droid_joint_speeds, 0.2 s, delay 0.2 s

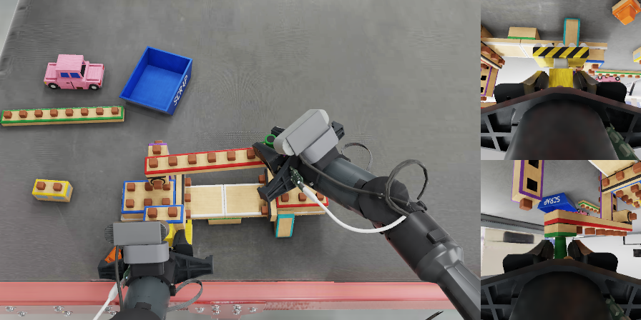R joints 20 73 -51 61 18 -71, 347 -86 221, 68 58 -45, -66 75 -3, 18. L joints -72 74 -45 57 62 -104, 220 85 139, 77 -5 -64, 1 100 -7, 31. Camera -6 -4 840, 46 -5 -88, -4 -100 3

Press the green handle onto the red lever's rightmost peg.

[-0.03, -0.01, 0.01, 0.05, 0.02, -0.03, 0.82, 0.00, 0.00, 0.00, 0.00, 0.00, 0.00, 1.00]
